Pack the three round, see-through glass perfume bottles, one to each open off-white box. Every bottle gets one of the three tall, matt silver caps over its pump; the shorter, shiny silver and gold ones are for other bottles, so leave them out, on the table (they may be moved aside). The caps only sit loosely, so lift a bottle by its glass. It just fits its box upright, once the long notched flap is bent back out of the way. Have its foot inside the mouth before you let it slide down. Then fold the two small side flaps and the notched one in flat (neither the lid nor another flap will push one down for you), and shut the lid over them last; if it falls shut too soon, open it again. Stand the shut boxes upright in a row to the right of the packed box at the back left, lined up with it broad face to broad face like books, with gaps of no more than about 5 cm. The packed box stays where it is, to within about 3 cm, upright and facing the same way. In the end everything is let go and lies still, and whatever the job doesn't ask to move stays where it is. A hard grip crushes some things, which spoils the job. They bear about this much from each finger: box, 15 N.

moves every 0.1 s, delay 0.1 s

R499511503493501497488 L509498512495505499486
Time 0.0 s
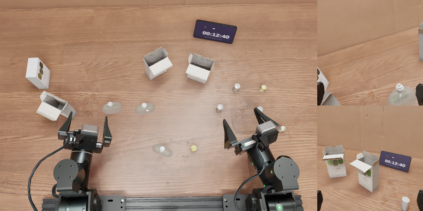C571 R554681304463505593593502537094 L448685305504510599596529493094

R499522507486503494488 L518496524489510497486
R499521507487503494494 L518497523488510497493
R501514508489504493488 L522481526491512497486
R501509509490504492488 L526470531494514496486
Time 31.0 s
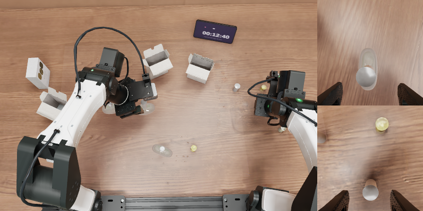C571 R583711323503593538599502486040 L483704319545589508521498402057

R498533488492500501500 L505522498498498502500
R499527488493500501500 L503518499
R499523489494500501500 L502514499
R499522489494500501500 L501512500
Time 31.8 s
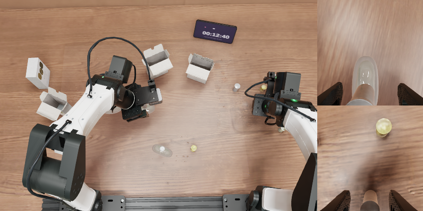C571 R583716325503592539599502486039 L486713319545589507522497402057

R498520486493500501500 L501507504501500501493
R498520486493500501500 L500505502501500501493
R498516488495500501500 L499503500500499501493
R499508493
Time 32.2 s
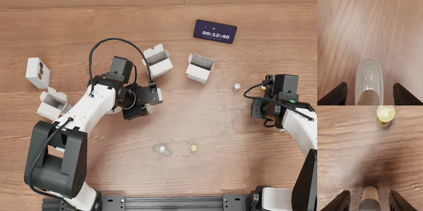C571 R583719323502594535599503486039 L487715320545589508522498402047

R500503498
R500501500499500500495
R500501500499500500495
R500500500500500500493
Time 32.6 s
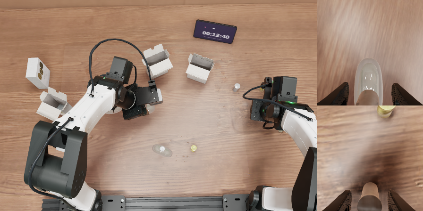C571 R582721321502594533599503486036 L487715320545589508522498402045

R500499501500500500493
R500499501500500500493
R500499501500500500493
R500498501500500500493
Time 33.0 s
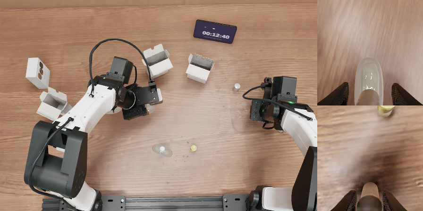C571 R582721321502594533599503486026 L487715320544589509522498403045

R500498501500500500493
R500498501501500500493
R500498502501500500493
R500498502501500500493
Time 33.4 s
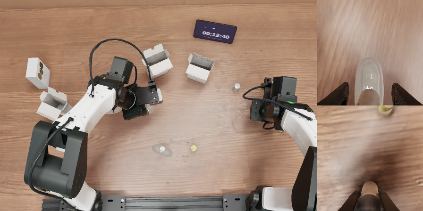C571 R582721321502595532599503486018 L486716320544589509523498403045

R500498502501500500495
R500498502501500500506
R500498502
R500498502
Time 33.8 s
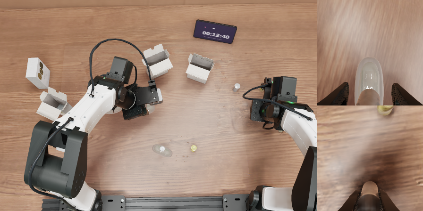C571 R582721321502595532599503486018 L486716320544589509523498403045

R500498502 L501499500500501500495
R500498502 L501499500500501500495
R501498502 L501499500500500500493
R501498502 L500499500500500500493
R500499501 L500499500500500500493
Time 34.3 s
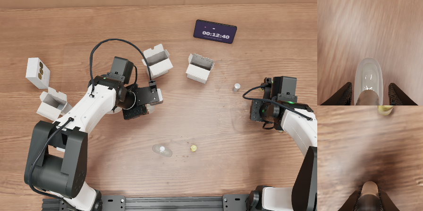C571 R582721321502595532599503486018 L487716320544589508522498403037

R500498502 L500499501500500500493
R500499502 L500499501500500500493
R500499501 L500499501500500500493
L500500500500500500493
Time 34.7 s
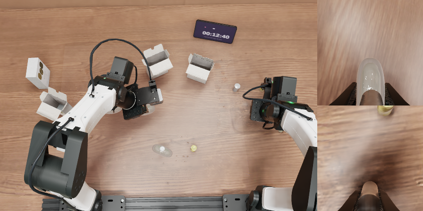C571 R582721321502595533599503486018 L487716320544589508522498403028

L500499501500500500495
L500499501500500500495
L500499501501500500506
hold
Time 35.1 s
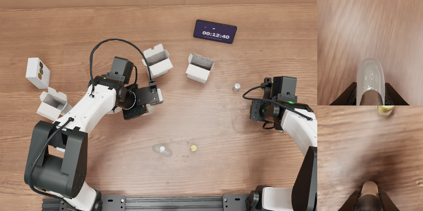C571 R582721321502594533599503486018 L487716320544589508522498403028

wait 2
R500482501 L501480503502500500500
R500465500 L501461506504500499500
R501467503 L503446513506499499500
R501480506504500499500 L507436523510497497500
R500497500 L507446521509496497500
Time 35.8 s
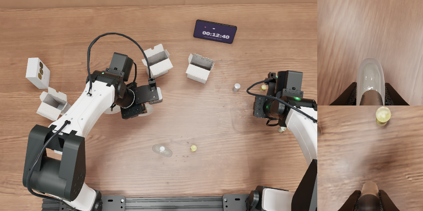C571 R583713322502594534599502486018 L486708319542591505523495403028

R500502496 L507452520505494498500
R499502496 L506453519502492499500
R499502496 L506458520503492498500
R500502497 L507460523503492498500
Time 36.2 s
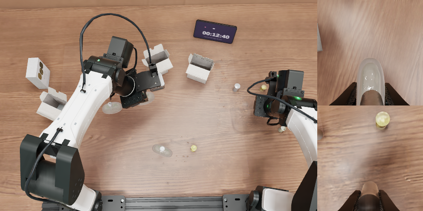C571 R583712322502594534599502486018 L487694324542590510528498404028

R500502498 L506462521501492499500
R500502498 L506461523502492499500
R500502498 L508464531503491498500
R500502498 L509469536502490498500
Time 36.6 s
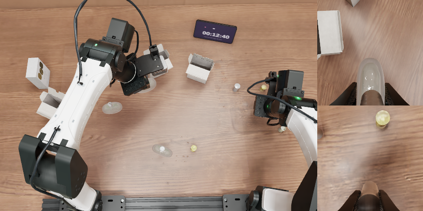C571 R583712322502594534599502486018 L489682330541590513534498406028

R500501498 L509478533501491499500
R500501498 L509488535501491499500
L510493538502491499500
L510496540502491499500
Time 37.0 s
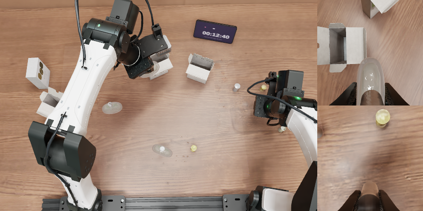C571 R583712322502594534599502486018 L491677341540590517542499409028

L507497527501493499500
L505498523501495499500
L505497521501495499500
L506498522502496498500
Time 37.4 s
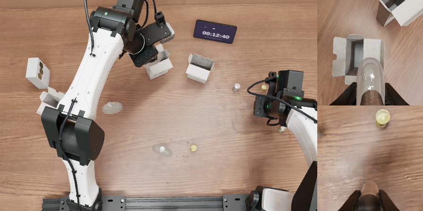C571 R583712322502594534599502486018 L493678349538590519548499412028

L505500519501496499500
L504499516501497499500
L503497514502497499500
L503496512502497499500
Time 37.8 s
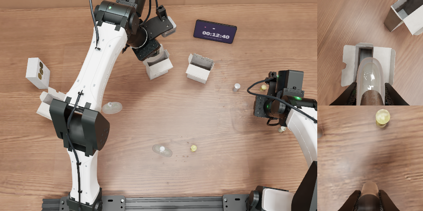C571 R583712322502594534599502486018 L494680355538590520550498414028

L503496512502497499500
L504497513502497499500
L503498511
L503498508
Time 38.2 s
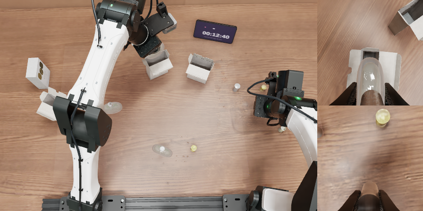C571 R582712322502594533599502486018 L495681357537590521552499415028

L502496506
L502495504
L502494504
L502495504
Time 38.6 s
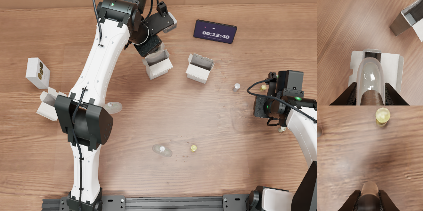C571 R583712322502594533599502486018 L495681358537590521553498415028

L502494504
L502496503
L501498502
hold
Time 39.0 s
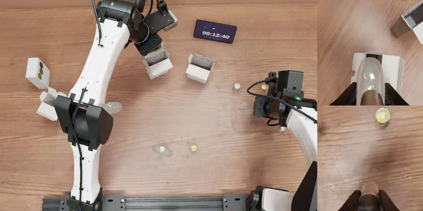C571 R583712322502594533599502486018 L495680359537590523553499415028

hold
R487499492499496500500 L501506501500503499500
R474498485499492500500 L502512500499506498500
R464496481499489500500 L502518499498508498500
R470496487500491500500 L501519497497508498500
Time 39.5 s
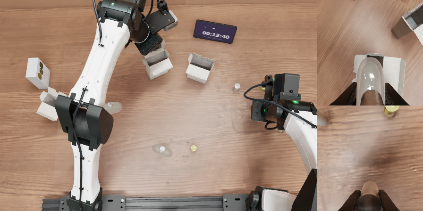C571 R578712318501595532600502491018 L496680360538590523552500415028

R470495487500491500500 L502517495498507498500
R467495485500491500500 L501514493499505498500
R461493483500489501500 L500510492499504498500
R461492483500489501500 L499505491499503498500
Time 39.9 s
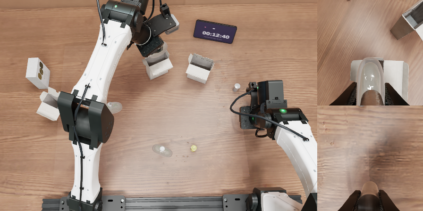C571 R568710312497595532600501504018 L497686360540589521548499412028

R461493483500489501500 L499500493501503498500
R461493483500489500500 L499500493501503498500
R461491484501489500500 L498500492501503498500
R461489486502490501500 L498498493501502498500
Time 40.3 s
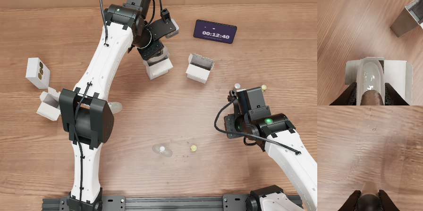C571 R555707306492595531598501520018 L497690360540590519547498412028

R460486488503490502500 L497497492501502498500
R471488494502494502500 L497493493502502498500
R470489494501494501500 L497496493
R465488493501492500500 L497498493502501499500
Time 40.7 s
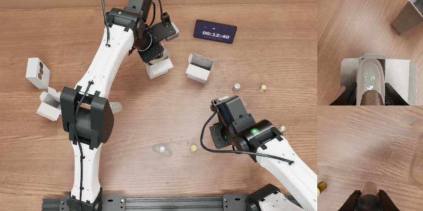C571 R544706299489595529594501533018 L497694360539590518547497412028

R457488490501490500500 L497501492501501500500
R456489489501490501500 L497500492
R457489489501490501500 L498499494
R456487488501490501500 L498499494
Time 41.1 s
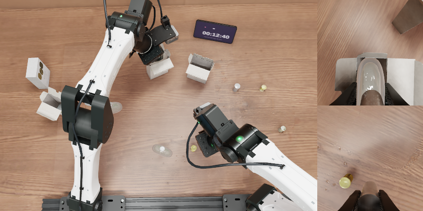C571 R533704294485595527589501546018 L497698360539590518547497412028

R468489494501494501500 L497496494
R467490494501494501500 L497496493
R464490491501492501500 L497496493
R458489488500489501500 L497495493
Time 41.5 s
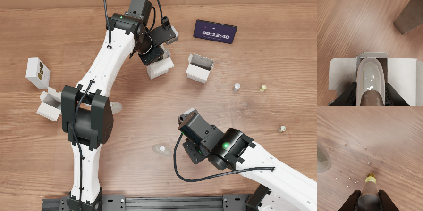C571 R523701289482595525583501556018 L497698360540590519547498412028

R466491491500492501500 L497495493
R470491493501494501500 L497495493
R473491494501495501500 L497495495
R473490495501495502500 L498495497
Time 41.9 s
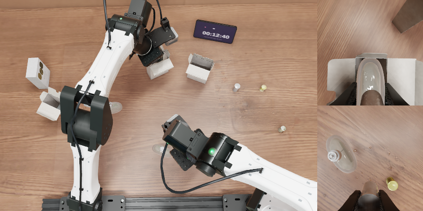C571 R514699285480595523577501564018 L497698359539590518547497412028

R476491497501496502500 L499495499
R479493497501497501500 L499495500
R481494498500497501500 L499496500
R482494498 L499497500
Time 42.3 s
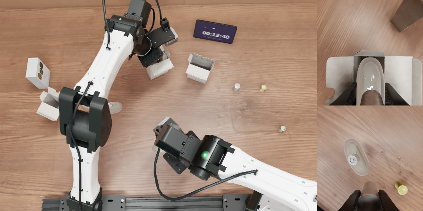C571 R510698283477595523573501568018 L497698358539590519547498412028

R482494498500497501500
R481494497501497501500
R482494498501497501500
R485495499
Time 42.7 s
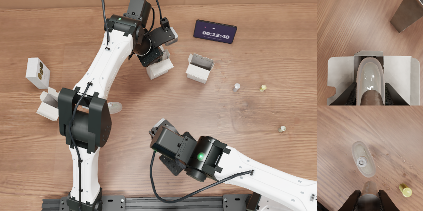C571 R507697282477595522571501570018 L497697358540590519547498412028

R488496501
R490497501
R490497501
R490497502
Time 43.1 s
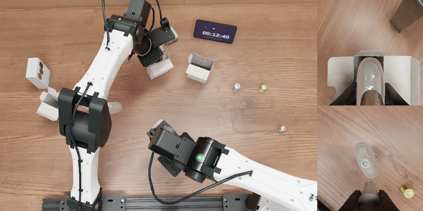C571 R506696281476595522571501571018 L497697358540590519547498412028

R492498501
R495498501
R497499500
R498499501
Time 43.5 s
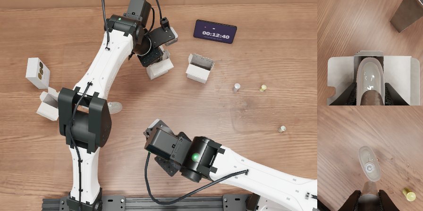C571 R504696281476594522570501571018 L497697358540590519547498412028

hold
hold
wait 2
R494502507 L501501500500500500514
R487505513 L500501500500500500510
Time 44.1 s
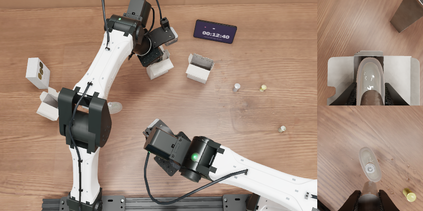C571 R503696282476594522571501571018 L497697358540590519547498412030

R490510512 L497487500501500499500
R496514507 L494473500502500499500
R504513503498499499500 L488469492501500499500
R509515500496499498500 L484468492503500499500
